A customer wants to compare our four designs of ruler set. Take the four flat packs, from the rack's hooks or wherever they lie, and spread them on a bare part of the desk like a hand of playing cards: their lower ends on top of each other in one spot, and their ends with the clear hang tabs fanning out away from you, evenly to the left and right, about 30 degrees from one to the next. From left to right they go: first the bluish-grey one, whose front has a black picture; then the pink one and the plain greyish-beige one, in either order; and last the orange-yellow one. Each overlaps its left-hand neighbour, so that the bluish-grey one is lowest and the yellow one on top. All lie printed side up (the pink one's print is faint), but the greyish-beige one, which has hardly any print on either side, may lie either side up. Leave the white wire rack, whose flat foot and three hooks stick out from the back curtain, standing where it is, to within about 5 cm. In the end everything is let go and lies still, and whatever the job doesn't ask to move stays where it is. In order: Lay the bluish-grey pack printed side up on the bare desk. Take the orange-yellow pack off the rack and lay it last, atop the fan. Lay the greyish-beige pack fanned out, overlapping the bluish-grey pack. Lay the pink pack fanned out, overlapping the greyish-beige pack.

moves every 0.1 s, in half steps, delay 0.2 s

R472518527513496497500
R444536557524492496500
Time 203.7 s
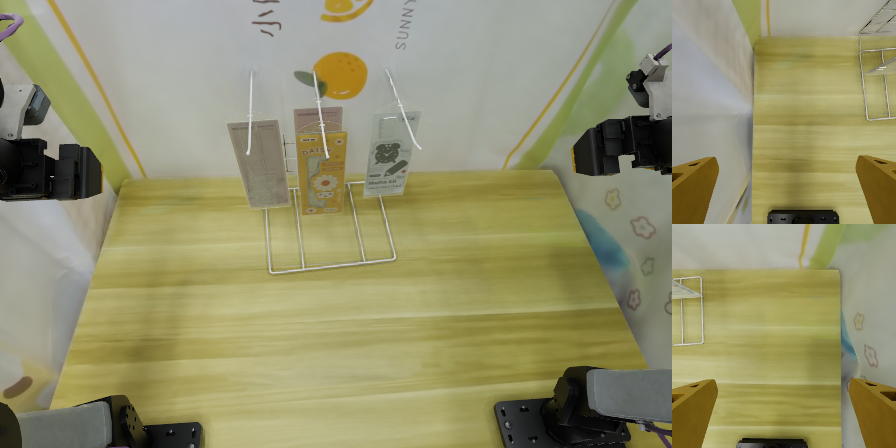C556 R599604345496588547600501507093 L413604329496588547600501507093

R420548577537490496500
R416534591551494496500
R420518594561498496500
R421506594565502500500
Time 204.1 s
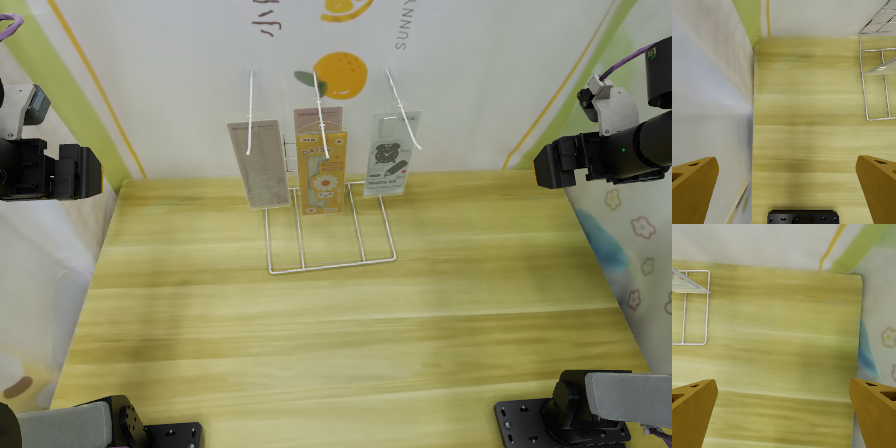C556 R588616350492587549599500516093 L413604329496588547600501507093

R423498588567504504500
R422496584567506506500
R422492571566506510500
R421486565567506513500
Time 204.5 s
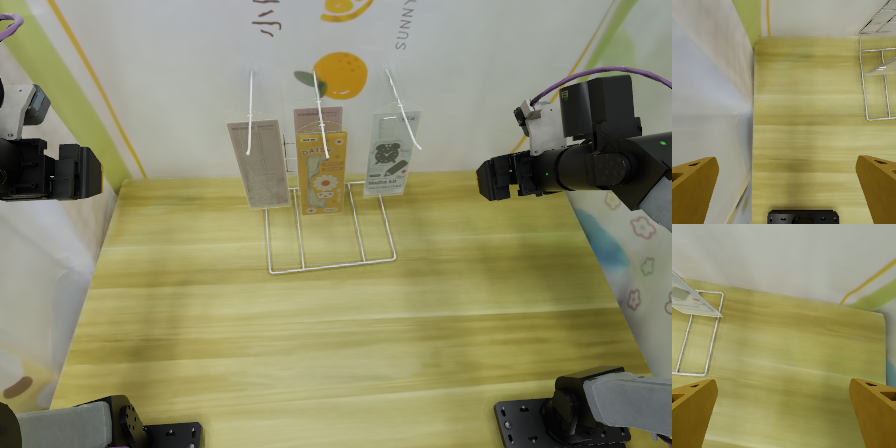C556 R574627359490576564597494522093 L413604329496588547600501507093

R424484555566508517500
R426486548564508518500
R427486538559508519500
R430486528557508520500
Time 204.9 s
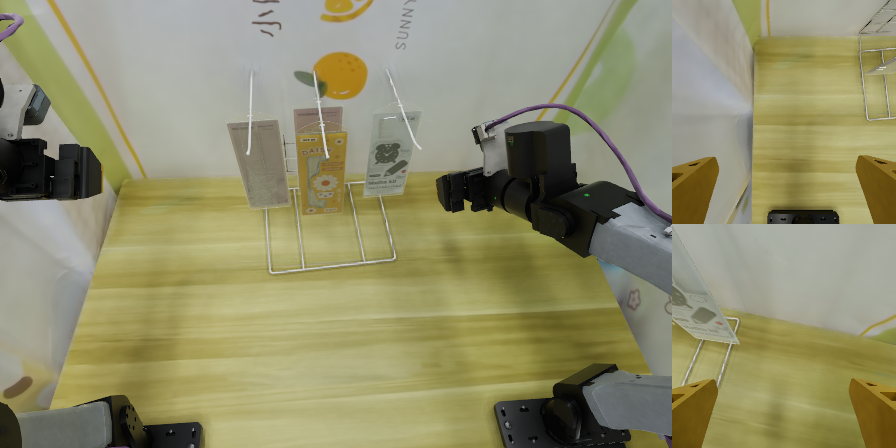C556 R559635364486557581597490524093 L413604329496588547600501507093

R435482517556508522500
R438478507555508526500
R443474496553508527500
R443470488552508529500
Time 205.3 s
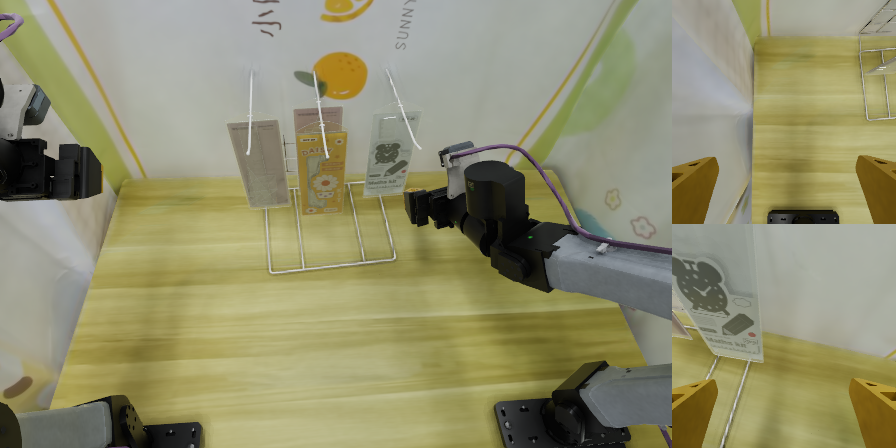C556 R547642364482541589596489525093 L413604329496588547600501507093

R448466479550506531500
R450466471547506532500
R462460487542506528500
R470456504536506527500
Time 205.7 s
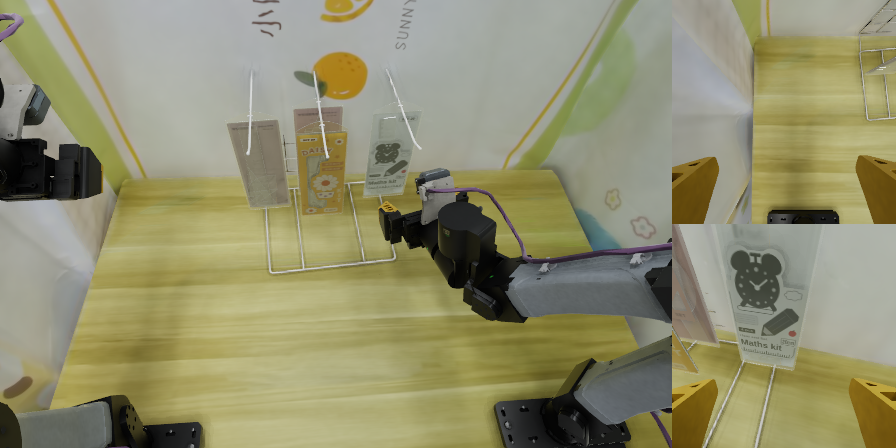C556 R538646360477526594596491526093 L413604329496588547600501507093

R485454537529508523500
R488456557522508517500
R487456567517508513500
R491458568516510511500
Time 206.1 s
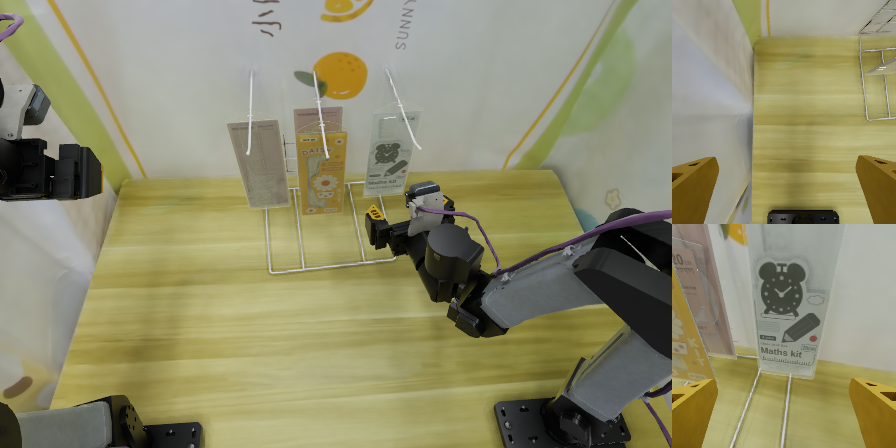C556 R532646361476513596597496525093 L413604329496588547600501507093

R494470544512506508500
R495482524509502505500
R497484512508500502500
R497482510507500504500
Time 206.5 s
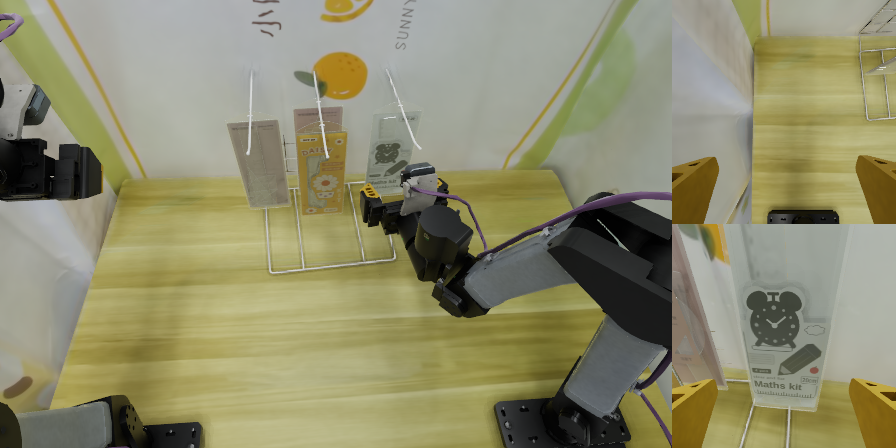C556 R531643368480508598598498520093 L413604329496588547600501507093

R499482510507500504500
R499484510505500504500
R499484510505500504500
R497484510505500504500
R497484510505500504500
R497484510505500504500
R499484510505500504500
R497484510505500504500
R497484510505500504500
R496486507505500504500
R496486507505500504500
R498486508506500502500
R498486508506500502500
R496486507505500504500
R498486508505500504500
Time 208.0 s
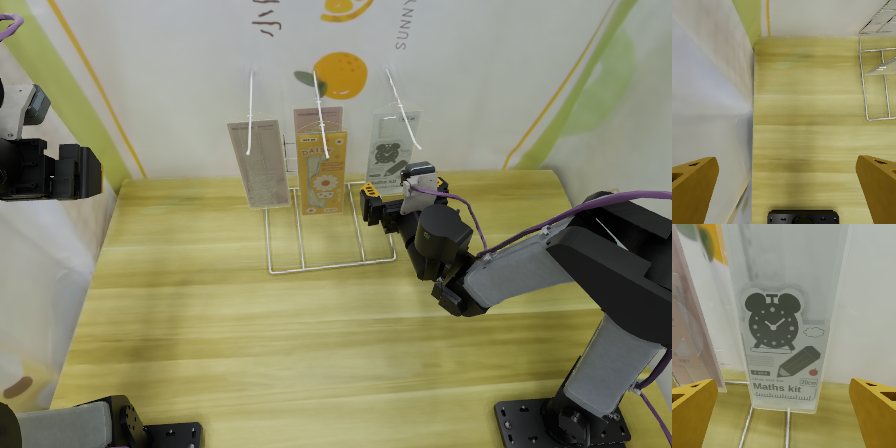C556 R531643369480507598598498520093 L413604329496588547600501507093

R498486508505500504500
R498486508505500504500
R496486507505500504500
R498486508505500504500
R498490506
R498494506
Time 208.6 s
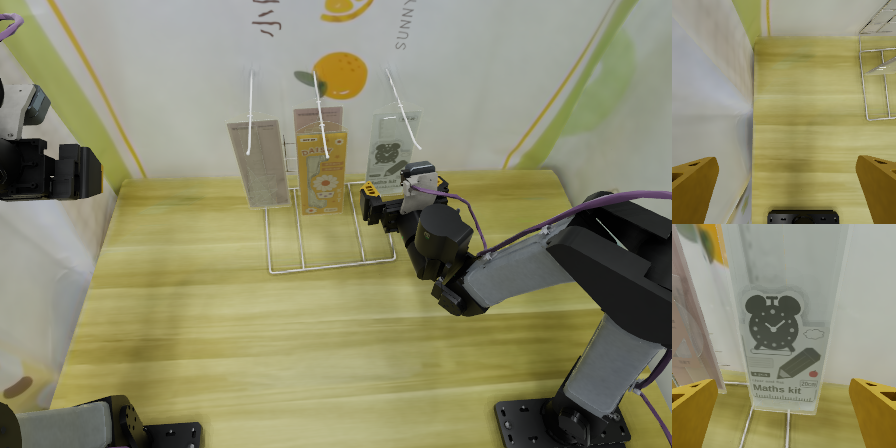C556 R531642369480506598598499520093 L413604329496588547600501507093

R498494506
R498494506
R497494503
R497494503
R494496513501500502500
R492500523501502504500
R489500530501502502500
R491502531502502501500
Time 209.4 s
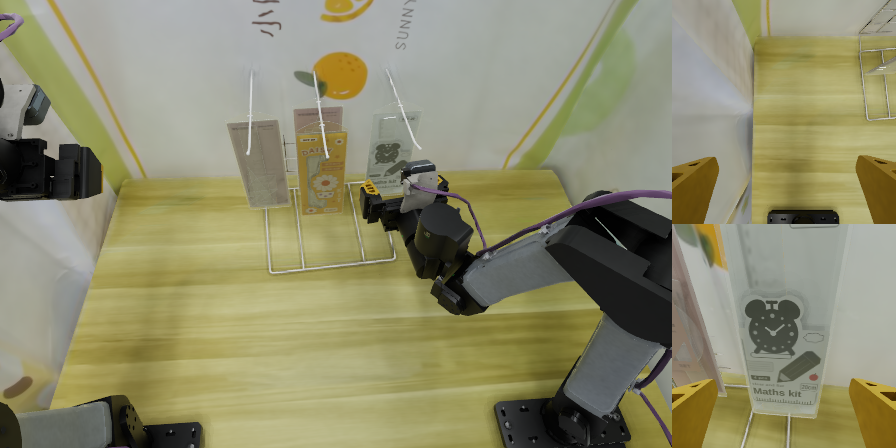C556 R530641370481506598598499519093 L413604329496588547600501507093

R493502531502504499500
R491500531
R493500531502504499500
R495500532
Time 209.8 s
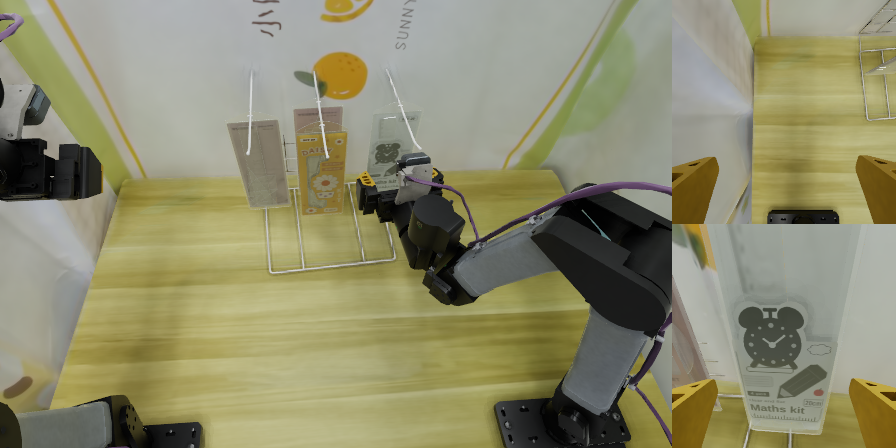C556 R529642374482505598598500518093 L413604329496588547600501507093

R497504532502504499500
R497506532
R496506522
R495504511
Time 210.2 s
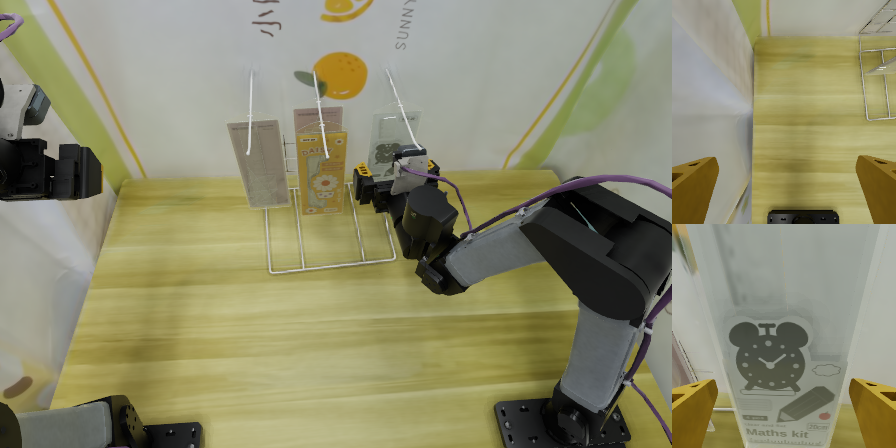C556 R529641380485503599599500515093 L413604329496588547600501507093

R498498499500500500473
R502494494502502501473
R505490491501502502482
R508486488501504504482
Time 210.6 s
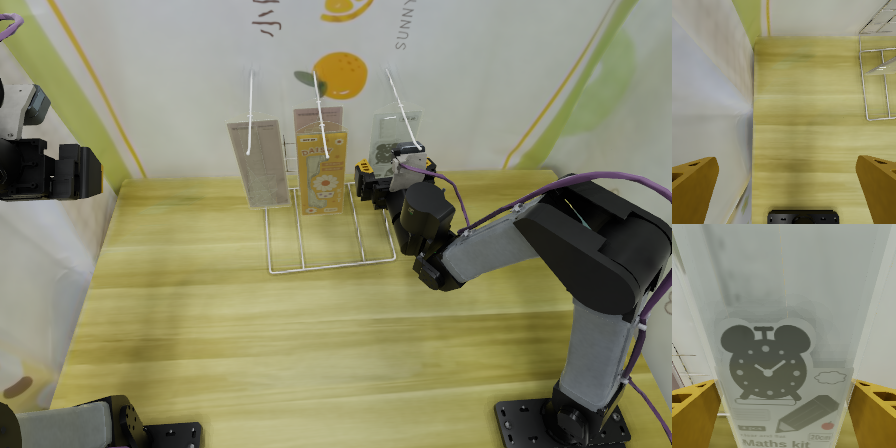C556 R529641381485503599599500515085 L413604329496588547600501507093

R508486479501502504482
R510486472
R514486456
R513486446499504504490
R515488438
R515488438497504503490
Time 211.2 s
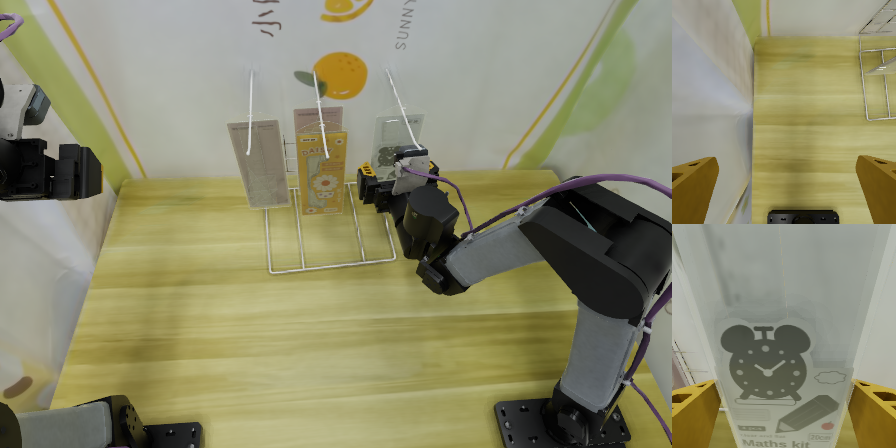C556 R530641377485503599599499515085 L413604329496588547600501507093

R517488440498504506490
R518488443498504506490
R518488443498506506490
R518488443498506506490
